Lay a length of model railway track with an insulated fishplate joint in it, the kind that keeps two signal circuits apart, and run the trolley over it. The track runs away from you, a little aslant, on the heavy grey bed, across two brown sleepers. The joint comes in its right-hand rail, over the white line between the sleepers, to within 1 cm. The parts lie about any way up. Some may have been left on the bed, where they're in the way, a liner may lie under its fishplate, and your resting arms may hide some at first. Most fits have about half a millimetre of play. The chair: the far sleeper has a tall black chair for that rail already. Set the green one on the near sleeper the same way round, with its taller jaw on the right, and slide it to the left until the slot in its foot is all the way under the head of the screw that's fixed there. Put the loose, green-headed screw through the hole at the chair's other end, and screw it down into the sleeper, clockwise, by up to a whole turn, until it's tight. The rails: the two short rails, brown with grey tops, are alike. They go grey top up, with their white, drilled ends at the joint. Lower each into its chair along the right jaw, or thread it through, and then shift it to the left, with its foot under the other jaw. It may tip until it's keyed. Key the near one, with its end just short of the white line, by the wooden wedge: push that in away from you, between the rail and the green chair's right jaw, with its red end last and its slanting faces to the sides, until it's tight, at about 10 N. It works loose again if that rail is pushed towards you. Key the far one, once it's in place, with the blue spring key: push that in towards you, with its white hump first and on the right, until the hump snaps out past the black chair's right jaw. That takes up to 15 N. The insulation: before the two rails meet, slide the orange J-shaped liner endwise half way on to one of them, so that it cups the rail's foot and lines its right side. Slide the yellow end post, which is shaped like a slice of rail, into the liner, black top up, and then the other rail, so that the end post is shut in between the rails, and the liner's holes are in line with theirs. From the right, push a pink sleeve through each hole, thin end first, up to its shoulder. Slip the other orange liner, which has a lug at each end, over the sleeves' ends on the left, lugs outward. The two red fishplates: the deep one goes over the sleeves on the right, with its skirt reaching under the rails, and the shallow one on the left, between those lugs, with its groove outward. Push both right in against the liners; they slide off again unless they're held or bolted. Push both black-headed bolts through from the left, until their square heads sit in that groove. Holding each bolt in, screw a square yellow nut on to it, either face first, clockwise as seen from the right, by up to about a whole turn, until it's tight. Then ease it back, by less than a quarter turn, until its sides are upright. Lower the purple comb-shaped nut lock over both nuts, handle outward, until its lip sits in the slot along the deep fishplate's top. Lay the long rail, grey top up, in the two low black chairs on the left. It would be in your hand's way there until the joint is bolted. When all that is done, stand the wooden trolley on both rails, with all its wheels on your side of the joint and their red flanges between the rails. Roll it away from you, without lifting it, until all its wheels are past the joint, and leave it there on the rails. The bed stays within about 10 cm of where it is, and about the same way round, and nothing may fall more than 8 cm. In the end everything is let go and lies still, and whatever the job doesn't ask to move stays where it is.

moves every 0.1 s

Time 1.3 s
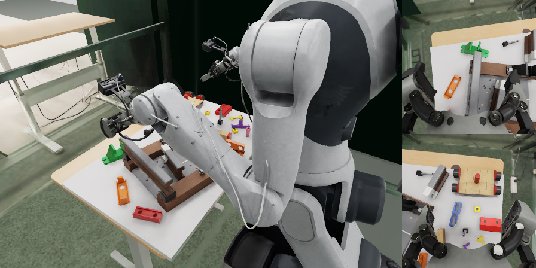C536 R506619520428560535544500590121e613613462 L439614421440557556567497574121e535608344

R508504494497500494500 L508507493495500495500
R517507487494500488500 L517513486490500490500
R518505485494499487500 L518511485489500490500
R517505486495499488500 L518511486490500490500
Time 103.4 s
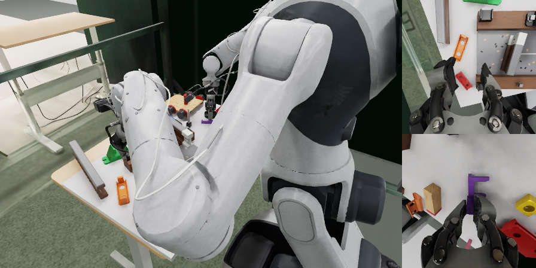C536 R512669506498591458503542591012e571560517 L447623401466587537574500567039e496571304

hold
R499500499499500500514
R499500499499500500510
R500500499500500500507
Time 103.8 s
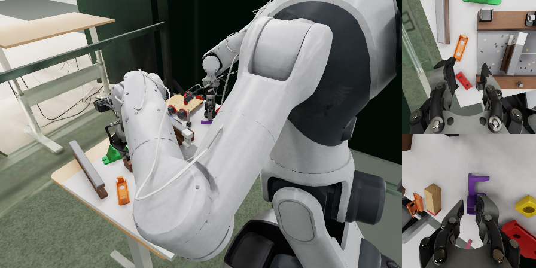C536 R512669506498590457503543590020e571561517 L447623401466587537574500567039e496571304

hold
hold
hold
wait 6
R500493504
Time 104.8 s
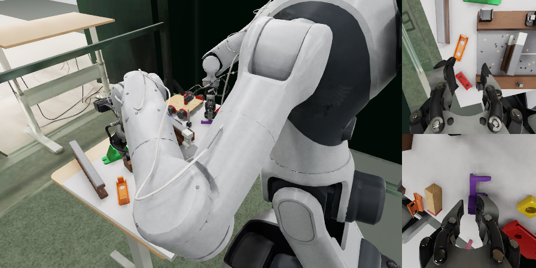C536 R512668506498590457503543590020e571560518 L447623401466587537574500567039e496571304

R500487507
R501478509500498501530
R501471508500496501530
R502473502502489502519
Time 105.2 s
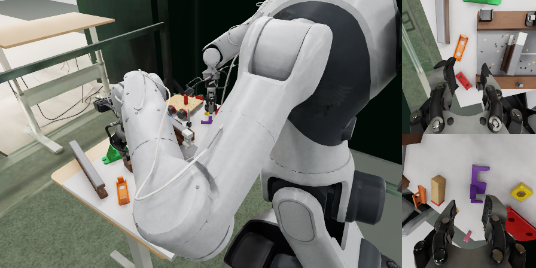C536 R513660509499591458498542591048e574555520 L447623401466587537574500567039e496571304

R503478495504483504500
R506480489503481504500
R506480489503482503500
R505480490504482503500
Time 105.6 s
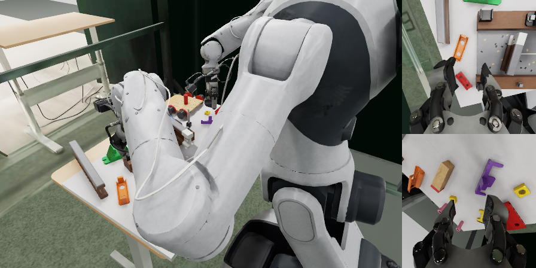C536 R515652505505593464472536589050e575548522 L447623401466587537574500567039e496571304

R506480489503481504500
R506482489503481504500
R507483489503481503500
R507484487503481503500
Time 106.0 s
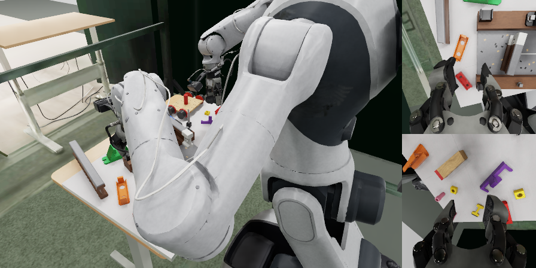C536 R517645501509595471446530579050e577542523 L447623401466587537574500567039e496571304

R507486487504482503500
R508488484504482503500
R509489483503481503500
R510491481503481503500
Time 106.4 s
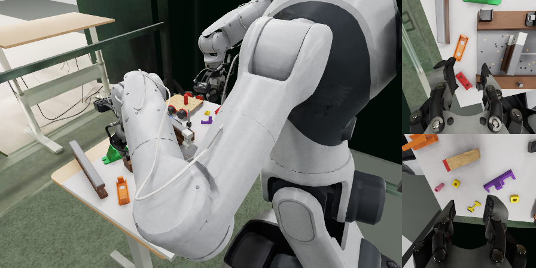C536 R521640495511597479425522563050e578537523 L447623401466587537574500567039e496571304

R511493480503481503500
R512495477503481503500
R512497477503481503500
R513498476503481503500
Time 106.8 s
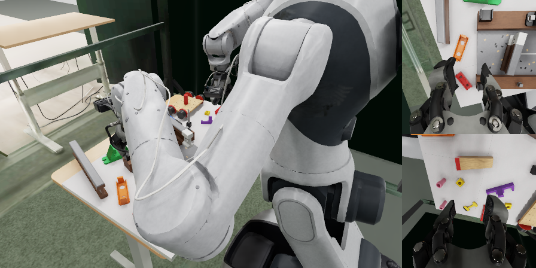C536 R525638487511599488410515541050e579535523 L447623401466587537574500567039e496571304

R514499475503481503500
R514500474503481503500
R513501474503480503500
R513501474503480503500
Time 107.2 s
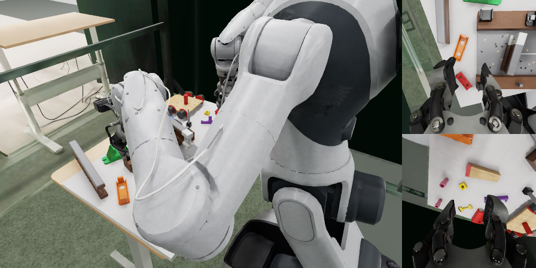C536 R530638477507600496401508515050e577535522 L447623401466587537574500567039e496571304

R514501474503481502500
R514503475504481502500
R514505477504480503500
R514508477503480502500e488509495
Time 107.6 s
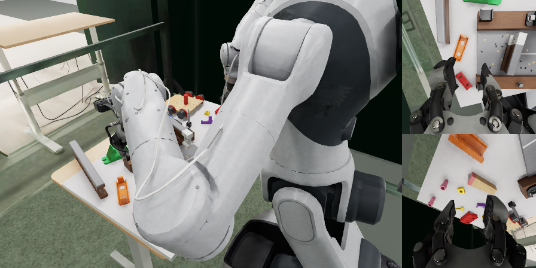C536 R534639468502600503401503487050e572535520 L447623401466587537574500567039e496571304

R514510478503481502500
R512511479503481502500
R512513481503481502500
R512515483504480502500
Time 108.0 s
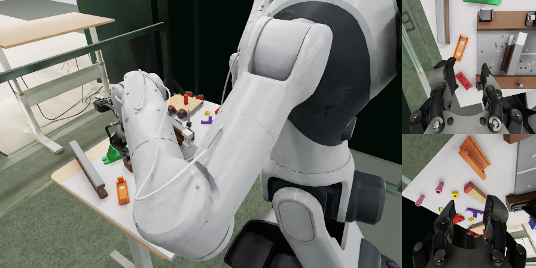C536 R537643461495600508408499461050e566539517 L447623401466587537574500567039e496571304

R513517483504480502500
R512519484503480502500
R511521486503481501500
R511523487504481501500
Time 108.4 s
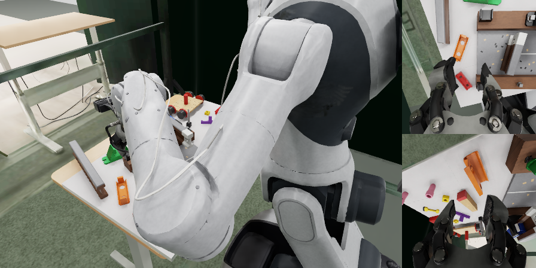C536 R539650456487599511423497437050e559545513 L447623401466587537574500567039e496571304

R510524487504481502500
R510522488504482501500
R509519491503485501500e482509483
R507516492502488501500e484506484
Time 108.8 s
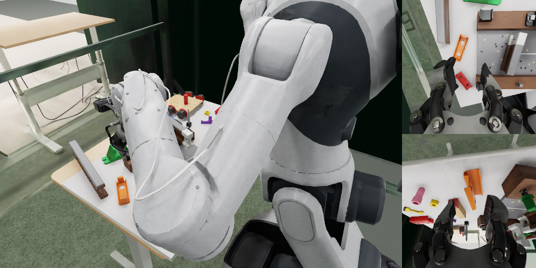C536 R541658452481597512439498421050e553550507 L447623401466587537574500567039e496571304

R505509496502493500500
R504507496501495500500
R503508496501494501500
R504509496502494500500
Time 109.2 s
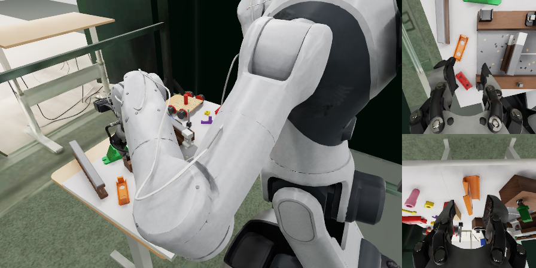C536 R542661451479597512446499416050e550551504 L447623401466587537574500567039e496571304

R504508496502494500500
R503507496501494501500
R504507497501494500500e491501489
R504507497501495500500e491500489
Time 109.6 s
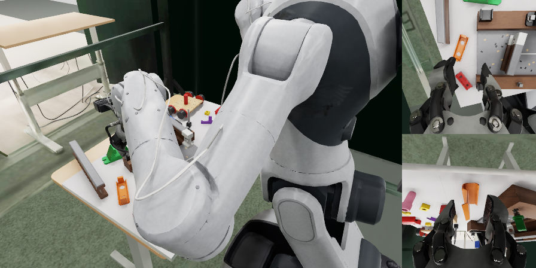C536 R543664449477597512453500412050e548553502 L447623401466587537574500567039e496571304

R501503499501497501500
hold
hold
hold
R499508500
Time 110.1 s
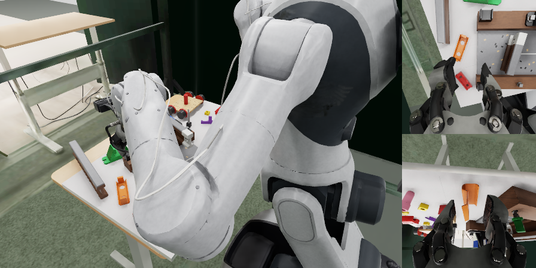C536 R543665449476596512454500411050e547553500 L447623401466587537574500567039e496571304

R497514501
R497514502
R498511501
R499507500
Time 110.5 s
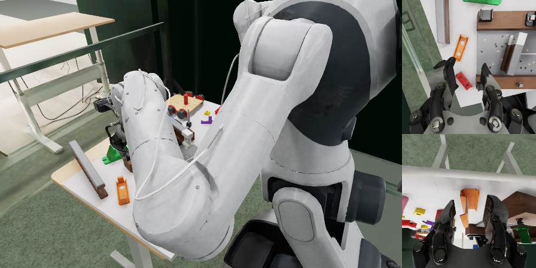C536 R542669450476596512454500411050e547556499 L447623401466587537574500567039e496571304

R500506500
R500507501
R499508501
R499508500
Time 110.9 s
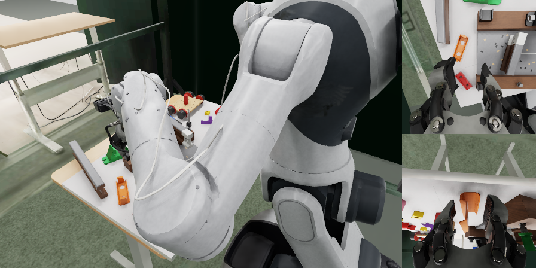C536 R541672450476596512454500411050e547557499 L447623401466587537574500567039e496571304

R499508500
R501505500
R501502500
hold
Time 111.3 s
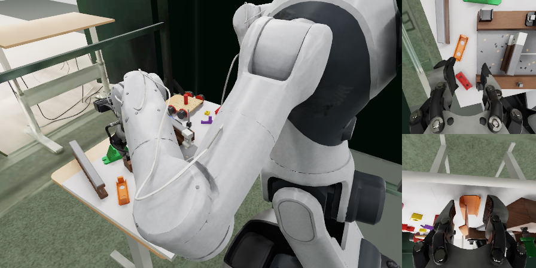C536 R541673450476596512454500411050e547558498 L447623401466587537574500567039e496571304

R501501499500499499460
R501501499500499499460
R500501501500500500463
R500500501500500500467
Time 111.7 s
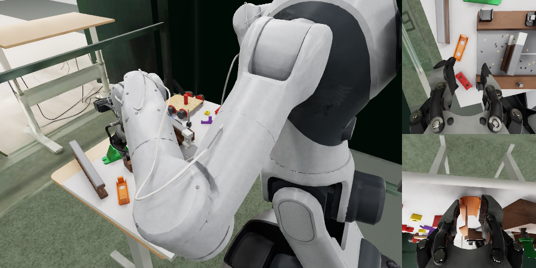C536 R541673450476596512455500411034e546557498 L447623401466587537574500567039e496571303

R500500501500500500467
R500500501500500500467
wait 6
R499488501 L507508508507505499506
R499475501 L515516515514509498506
R493467506504504499490 L516520511512508496500
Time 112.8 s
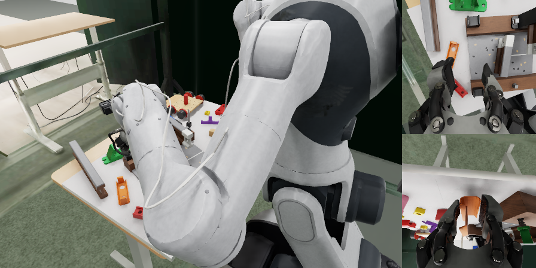C536 R542667451478597514454502411034e546553499 L450626406472581551580491559044e500572301

R488466510507508498490 L514518509510507496500
R484466509507508499490 L511514509509506498500
R485467509507508499490e490467490 L512515509509506497500
R484466509508508499490e488463484 L513515511510507497500
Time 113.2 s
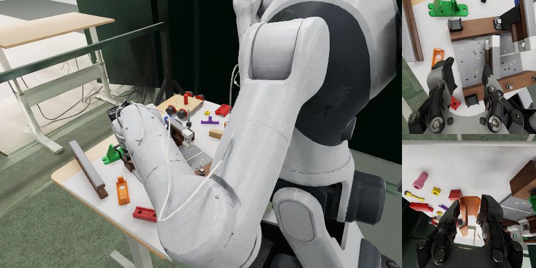C536 R538654456486595527442514420034e544542498 L456631411481573565586480548045e505574300

R483468509508506500490 L512515509509506497500
R480471504509508499490 L514517511511508497500
R478473501511511498490 L517520515514510497500
R469486487503507502490e486481471 L516521513512508496500
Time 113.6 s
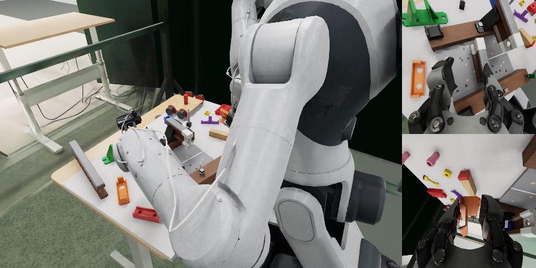C536 R531643458493592539432525431034e540533491 L462638416493561579590469531045e508579302

R467499477496503505490e491492481 L513518512511507497500
R472502479495502505490 L510513511510506498500
R478508476494502504490 L510514510508506497500
R481515473494502503490 L511513511509507498500
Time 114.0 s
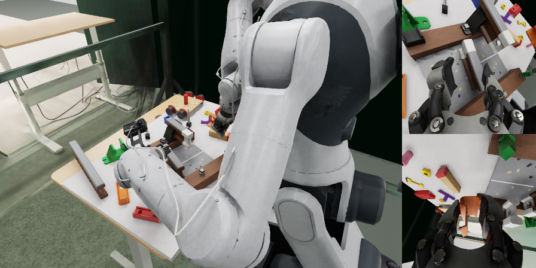C536 R520645450489593534428516432034e537533485 L467643421504548588591463516045e509585307

R482517471495502502490 L510513511510506498500
R482517471495502502490e492518484 L511514512510506497500
R482517470494501502490 L511514512509507497500
R483516473495501502490 L509512511509506498500
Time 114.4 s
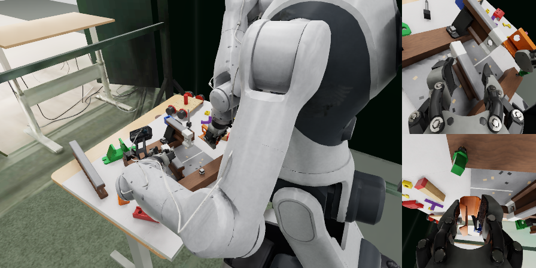C536 R512652440486595527426508433034e535540480 L472648425515534593591459501045e509591314

R490510482497501502490 L504508507506503499500
R493508484497501501490 L501504503e491497502
R492508484497501501490 Le488492497
R492508485497501501490e500517498
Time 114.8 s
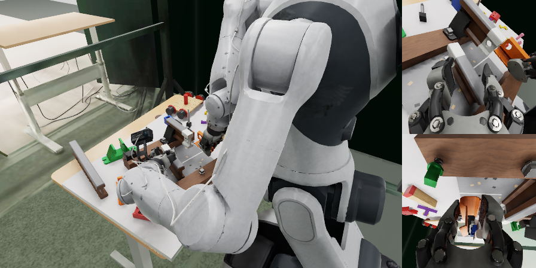C536 R508655434484596524425504434034e534545477 L473649427517531594591458498045e507591316

R494507487e501517499
R496506489498501500490
R496504491 Le491493497
R497504491498500501490 Le489492497
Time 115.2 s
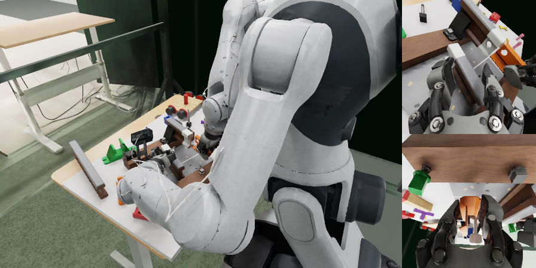C536 R506657431484596523424502435034e534549477 L473649427516531594591458498045e506590315

R497504491
R498504492
R497503492498500500490e501510500
R499502494e502509502
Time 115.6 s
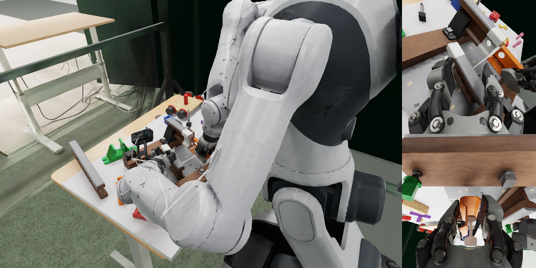C536 R504658429483596521424500435034e534551476 L473649427517531594591458498045e504589315

R501501497 Le495496499
Le495496499
hold
hold
